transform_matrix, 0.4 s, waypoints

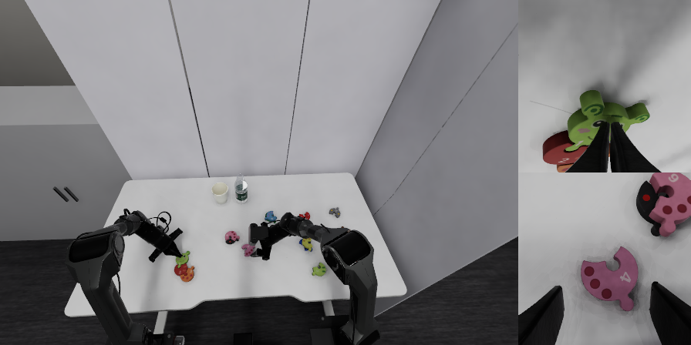R 312 -24 41, 2 60 -80, 100 -2 2, 61. L 303 270 27, -19 -51 -84, 67 -69 27, 0. Camera -81 -15 880, 69 -4 -72, -5 -100 1
right matrix: 0.003 1.000 0.022 0.312 0.803 -0.016 0.595 -0.024 0.595 0.016 -0.803 0.041; gripper: 0.061
left matrix: 0.717 0.672 -0.186 0.303 0.516 -0.691 -0.507 0.270 -0.469 0.267 -0.842 0.027; gripper: 0.000

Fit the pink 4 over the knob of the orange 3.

right matrix: -0.033 0.999 -0.011 0.315 0.805 0.033 0.593 0.004 0.593 0.011 -0.805 0.024
left matrix: 0.717 0.670 -0.193 0.302 0.516 -0.696 -0.499 0.270 -0.469 0.258 -0.845 0.023
